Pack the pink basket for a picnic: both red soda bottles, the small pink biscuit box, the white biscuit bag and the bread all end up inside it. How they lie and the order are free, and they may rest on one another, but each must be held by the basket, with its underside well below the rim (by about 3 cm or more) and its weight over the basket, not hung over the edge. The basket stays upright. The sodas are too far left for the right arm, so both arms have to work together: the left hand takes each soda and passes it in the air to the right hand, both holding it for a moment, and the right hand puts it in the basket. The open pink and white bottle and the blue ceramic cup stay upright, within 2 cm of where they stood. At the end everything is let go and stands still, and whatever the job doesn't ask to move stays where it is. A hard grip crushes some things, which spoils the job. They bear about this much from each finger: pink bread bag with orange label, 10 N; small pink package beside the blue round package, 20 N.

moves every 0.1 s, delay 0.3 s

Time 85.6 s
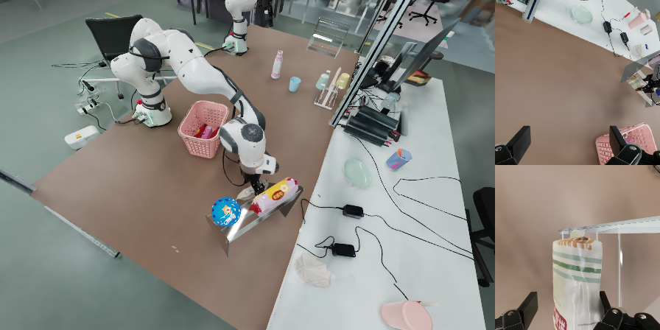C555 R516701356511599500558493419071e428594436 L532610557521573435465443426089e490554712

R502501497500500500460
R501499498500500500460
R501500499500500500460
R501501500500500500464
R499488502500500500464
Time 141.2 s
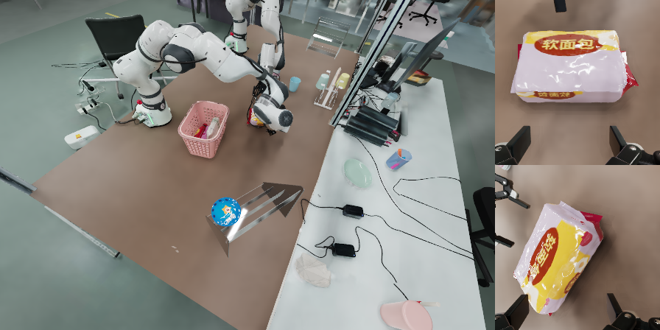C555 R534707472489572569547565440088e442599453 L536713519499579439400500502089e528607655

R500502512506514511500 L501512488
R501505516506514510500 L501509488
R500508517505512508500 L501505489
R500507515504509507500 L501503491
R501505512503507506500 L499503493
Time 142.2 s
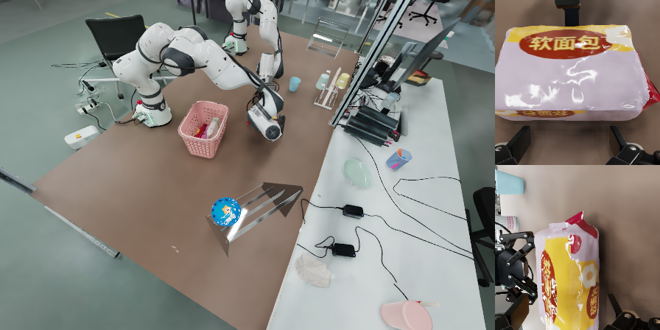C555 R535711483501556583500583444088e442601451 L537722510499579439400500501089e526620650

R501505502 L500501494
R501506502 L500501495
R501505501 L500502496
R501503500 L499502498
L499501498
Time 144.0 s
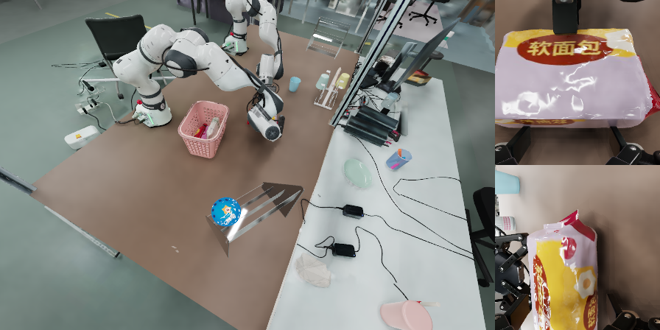C555 R535714486501556583499583444088e443603452 L537722508499579439400500501089e525623649

R500497505503500500500
R500494502505500500500
R500491498507500499500
R501490498507501499500
R501489501507500500500
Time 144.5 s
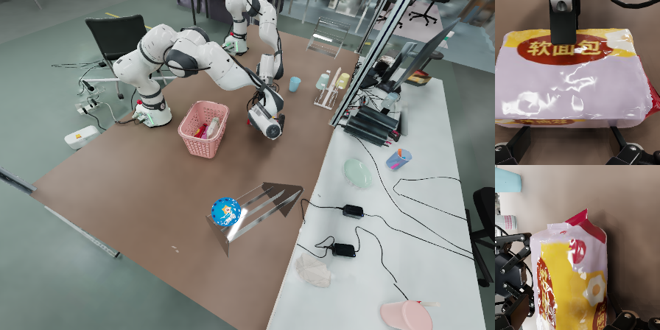C555 R535714489500554584499584446088e444603453 L537722508499579439400500501089e525623649

R501490502507500500500
R501489505506500499500
R501489507504500499500
R501491510498500500492
R500492512494500500492
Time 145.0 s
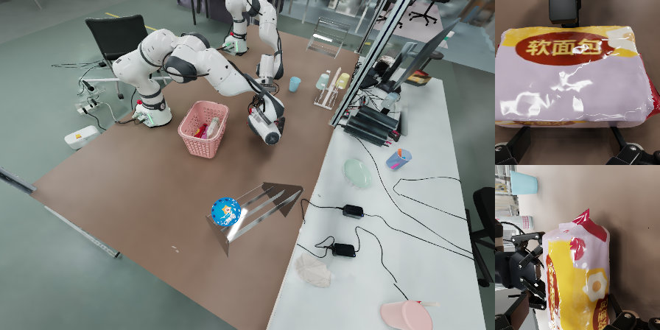C555 R535710488500545589499589455088e444606450 L537722508499579439400500501089e525623649

R500494512493500500493
R499495511
R499498506 L499498499
R499498505 L499498499
R500496505 L500498499
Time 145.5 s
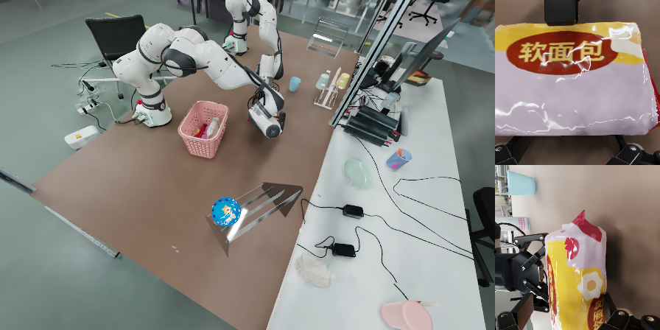C555 R536708490501551586499586449080e443601452 L537723508499579439400500501089e525623649

R501497502
R500497501
R500497501
R500497501
R500497501
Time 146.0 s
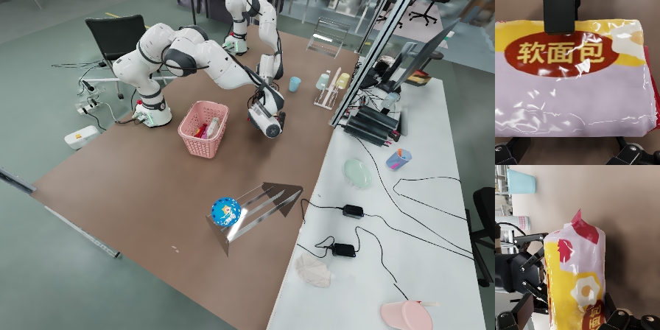C555 R536708492500550587499587450080e443601452 L536722507499579438400500501089e525623649

R500497501
R500498501
hold
hold
hold
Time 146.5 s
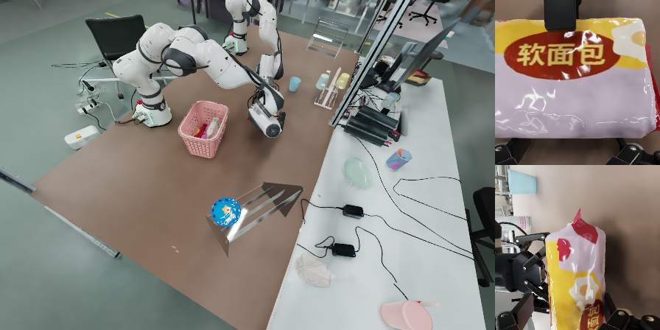C555 R536707492500550587499587450080e442601453 L537722508499579439400500501089e525623649

R500500499495500500490
R500499498490500500490
R499499499492499500492
hold
R499504498501500501491
R500502497500500501491
R501498500500500500493
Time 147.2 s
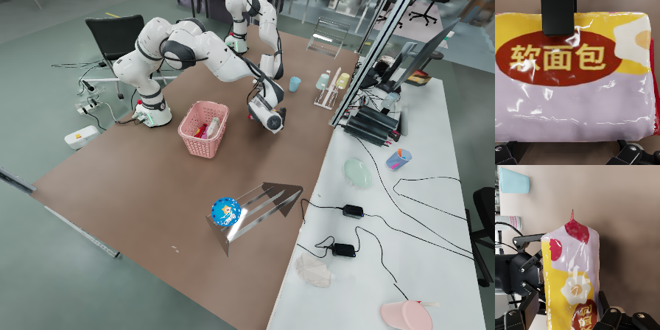C555 R536706492501557582500582443070e441596455 L537722508499579439400500501089e525623649

hold
hold
hold
hold
hold
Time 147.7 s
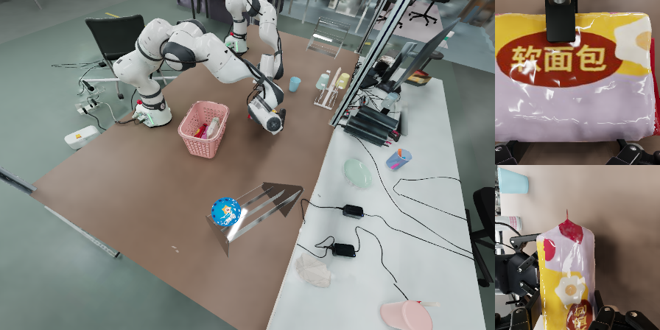C555 R536707491501557582500582443061e441596456 L537722508499579439400500502089e526622649

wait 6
R500496500493500500500 L500496505
R500493499487500500500 L501492511
R500490502481500501500 L501487518
R499492503480500501500 L501486520
R499497500480500501500 L500482521
R499497501480501501500 L499479522
R499497501480501500500 L500476524
R499498502479500500500 L500476524
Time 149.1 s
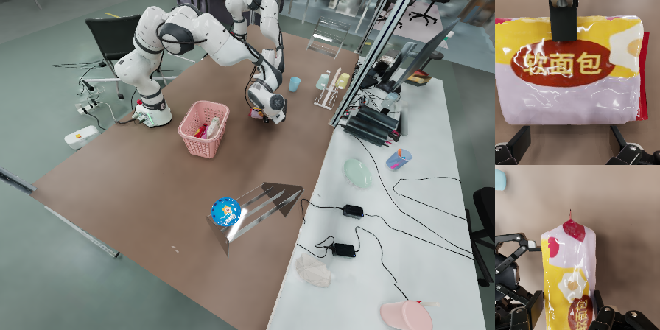C555 R536703492500576564500564424061e438586465 L537716513499579438400500501089e527613653

R499499501479500501500 L499475520
R500499501480500501500 L499474517
R500499500481500500500 L499474514
R500500500483501500500 L498477513
R500500499487501500500 L498484509
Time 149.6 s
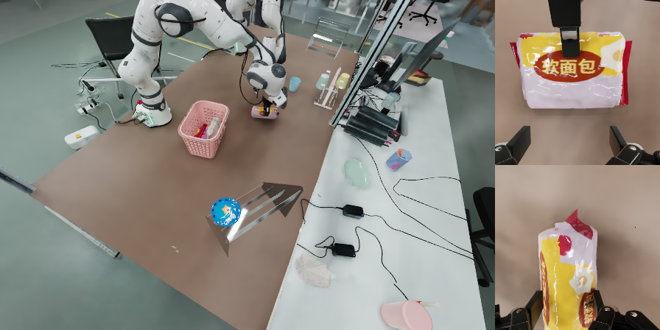C555 R536701493500594533500533406061e433579478 L537703523500579438400500501089e528598660

R500500499490500500500 L498488507
R501499497492500500500 L499490506
R501499499493500500500 L500490506
R501499500494500500500 L500492506
R501499499495500500500 L499494505
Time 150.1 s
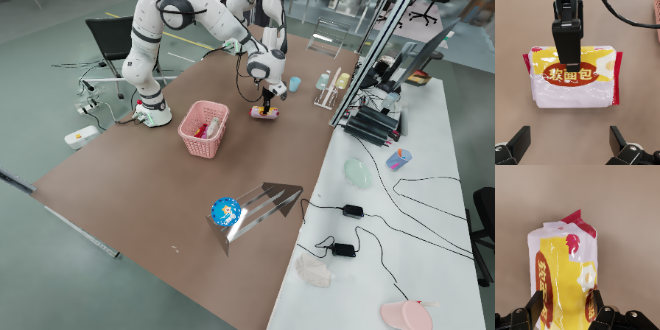C555 R536701494499600510500510400061e432577486 L537692527500579438400500501089e528589666

R501499499495500500500 L498495504
R500499499497500500500 L499496504
R500497499 L499499503
R501494499 L499501502
R501494499 L499501501
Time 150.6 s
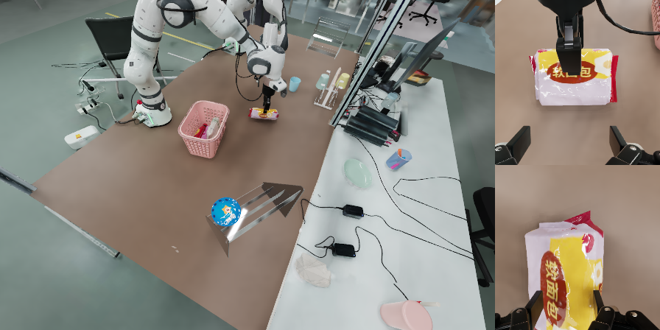C555 R536700494499600501500501400061e431577489 L537688529500579438400500501089e528586669

R501498500
hold
hold
hold
hold
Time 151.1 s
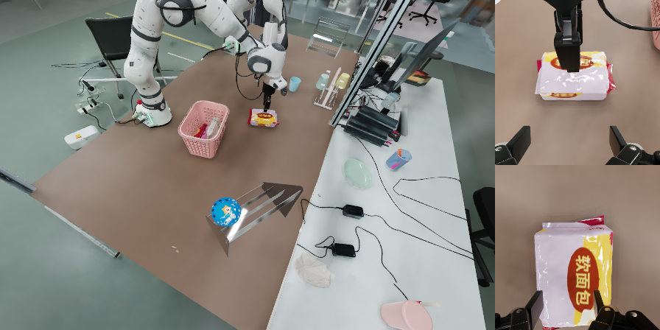C555 R536698494499600501500501400061e431576489 L537688529499579439400500501089e528586669

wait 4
R500499493508500499508
R499499487516500499508
R498498480521500499514 L500513494
R498498484520500500508 L500525489
R499499493520500500512 L500533483
R501502491520499500506 L500530482
R500505490521499499509 L502526483
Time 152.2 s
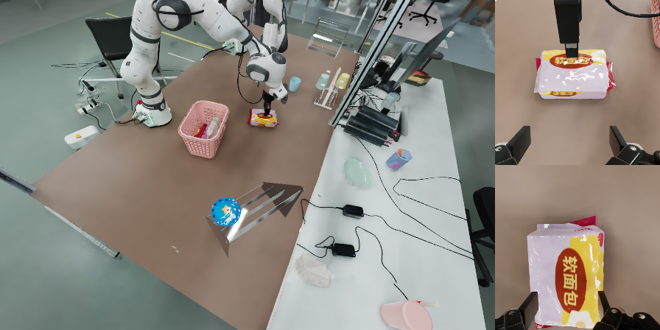C555 R535698487500598522499522402074e431576481 L537691529499579439400500501089e528588668

R501506492520500499500 L501526484
R501510497520500499505 L501527484
R502512498520499499500 L501527484
R502514499520499499500 L502522484
R502515498520500499500 L501519485
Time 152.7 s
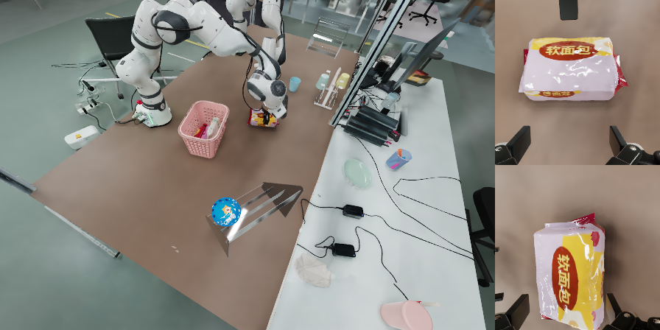C555 R535701482500584554499554416087e435583467 L536707521498579439400499502089e528601659

R502515501517500500500 L500517486
R502515502514500500500 L500516487
R502508503507499499500 L501510491
R502505504504499499500 L501507491
R501504505 L501505491
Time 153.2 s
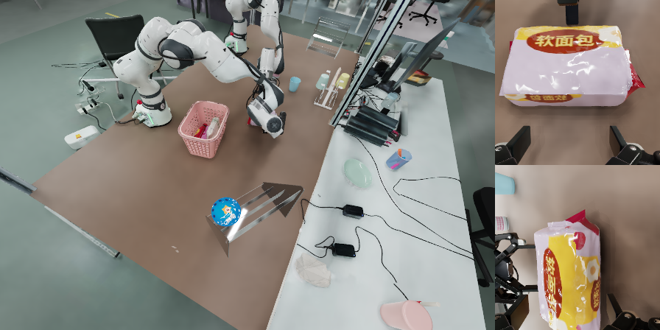C555 R535709481500561579499579439088e441597454 L536718515499579439400499502089e528613653

R501506504 L500505492
R501506503501501500500 L499505492
R501502503 L501502493
R500502502 L500501493
R500503502 L499501494
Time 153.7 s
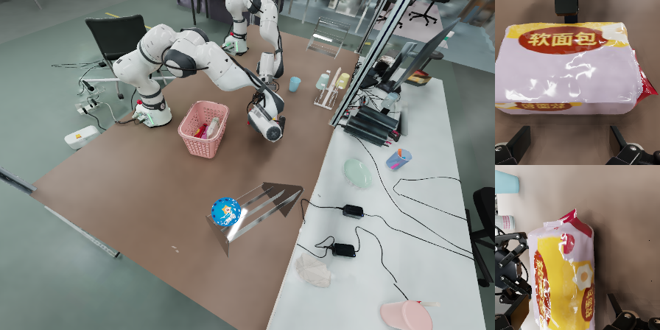C555 R535713483500557582499582443088e443603452 L537721511499579439400500501089e527619650

R501503502 L499501493
R501503502 L500500492
R501501502 L500500492
L499500495
L499500498
